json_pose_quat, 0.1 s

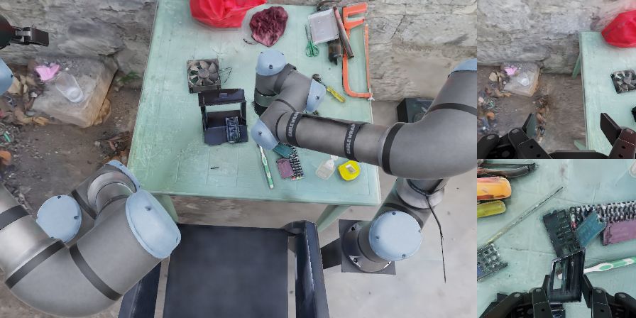R 358 -99 71, -14 -2 -99, -98 -14 14, 45. L 375 490 444, 51 1 -86, 2 -100 -1, 87. Camera -161 -26 1108, 37 1 -93, 5 -100 1
{"right": {"position": [0.358, -0.099, 0.071], "rotation": [0.054, 0.754, -0.653, -0.047], "gripper": 0.045}, "left": {"position": [0.375, 0.490, 0.444], "rotation": [0.005, -0.964, -0.007, -0.265], "gripper": 0.087}}

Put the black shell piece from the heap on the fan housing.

{"right": {"position": [0.312, -0.032, 0.065], "rotation": [0.024, 0.582, -0.812, -0.045], "gripper": 0.033}}
